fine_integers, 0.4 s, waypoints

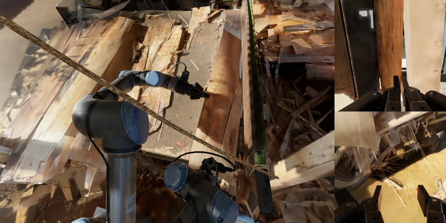R 238 -248 137, 2 -59 -81, -23 -79 57, 50. L 699 -122 135, -14 -97 -18, -1 -18 98, 5. Camera 161 -121 861, 48 22 -85, 23 -97 -12
23843,-24832,13718,24970,-2816,1167,4990,69901,-12221,13458,17446,-1134,-1208,474

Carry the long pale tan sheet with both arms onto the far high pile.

25045,-24509,12453,23851,-1886,2040,4976,70791,-13317,15699,17920,-1126,-1074,1
